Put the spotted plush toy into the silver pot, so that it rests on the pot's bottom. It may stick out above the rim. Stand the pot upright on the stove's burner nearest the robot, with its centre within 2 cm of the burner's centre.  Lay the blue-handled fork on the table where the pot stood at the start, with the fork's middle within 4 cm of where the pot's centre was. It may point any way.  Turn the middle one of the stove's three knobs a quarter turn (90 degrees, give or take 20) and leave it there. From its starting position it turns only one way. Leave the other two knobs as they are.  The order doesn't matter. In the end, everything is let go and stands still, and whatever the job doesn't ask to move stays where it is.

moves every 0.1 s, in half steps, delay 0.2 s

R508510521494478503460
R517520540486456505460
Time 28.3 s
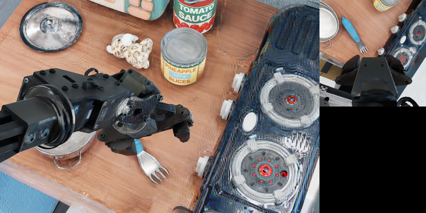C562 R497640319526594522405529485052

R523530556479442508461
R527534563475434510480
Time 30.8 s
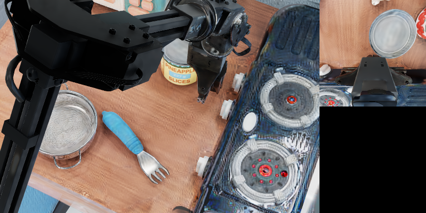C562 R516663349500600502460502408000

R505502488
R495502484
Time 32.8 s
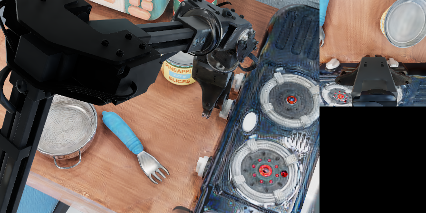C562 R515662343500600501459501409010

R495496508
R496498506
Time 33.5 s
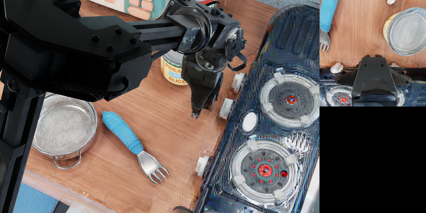C562 R513662343499600500459500409010

hold
hold
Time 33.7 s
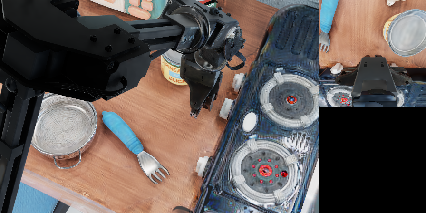C562 R512662343499600501459500409010

R498478504504504496500
R494456505508506495500
R485446515510506495540
R474450522512508495540
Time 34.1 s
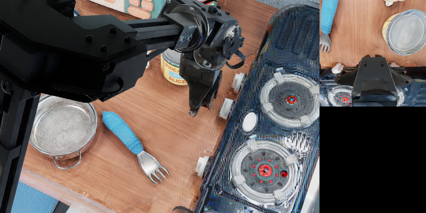C562 R512659343501600502457502410010

R453468532512510495529
R438482543513510493510
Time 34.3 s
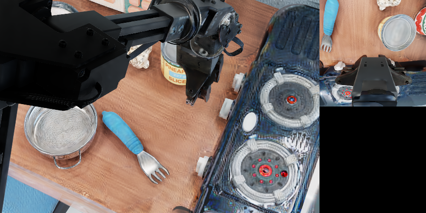C562 R511654345504600506455507411032

R425502554513508493500
R420516561513508493500
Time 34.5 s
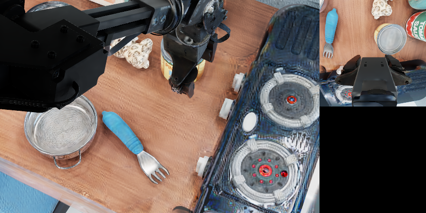C562 R506651349506599511450512414050

R425528560513508493500
R429532558513506491500
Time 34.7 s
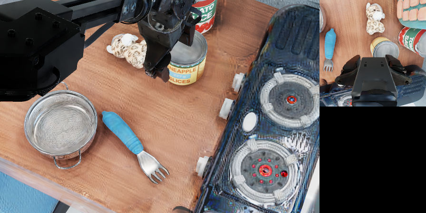C562 R499651355509598516447519418051

R449534538506504495500
R464526525504502496500
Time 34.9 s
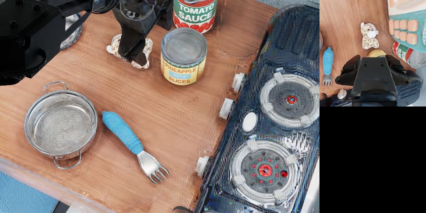C562 R492652361513597522444526421051

R487512511
R500508502
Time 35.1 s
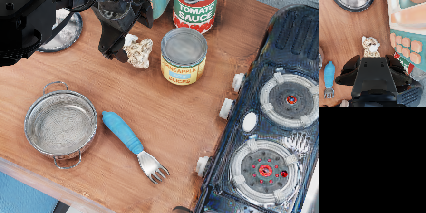C562 R486655365515596523443528423051

R502506500
R502506500
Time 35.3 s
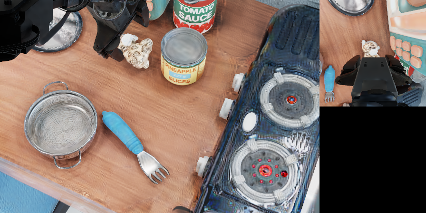C562 R486656365516596524442529423051

R502506500
R502502500
R502504498
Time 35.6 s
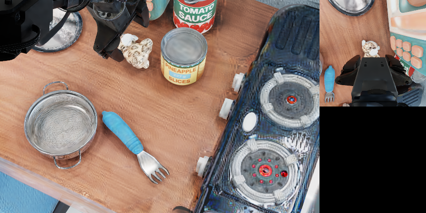C562 R486656365516596524443529423051

hold
hold
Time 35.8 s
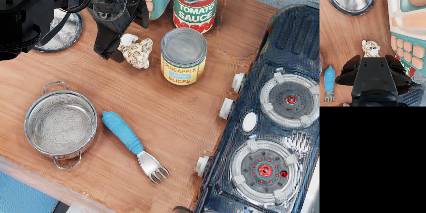C562 R486656365516596524443528423051

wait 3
R506516504
R509532507500498500500
R514542505
R514544503498498500500
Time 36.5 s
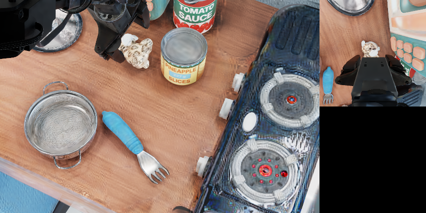C562 R486658366516596524443529423051

R510532503
R510524503
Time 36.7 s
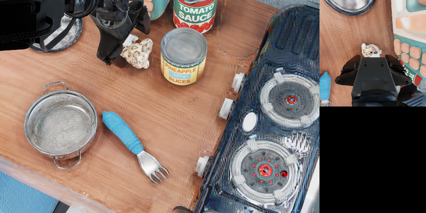C562 R486663367516596524443528423051

R510510503500498500460
R506508499498498500460
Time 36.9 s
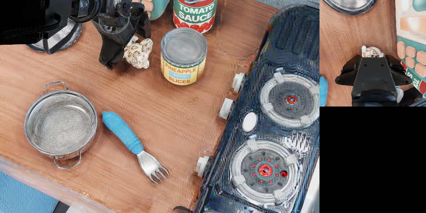C562 R486665367515596524444528422051

R504506494498500502462
R504504494498502502472
